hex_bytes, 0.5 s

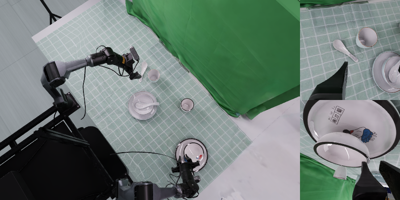R 177 1245 15, -1 77 64, -95 20 -25, 27. L -81 1147 486, 51 86 5, 37 -17 -91, 97. Camera 1318, 0 97 26, 100 0 0

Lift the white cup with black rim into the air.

7EB7FB7B9800800800B769C1A6F9FE8A090B65B001
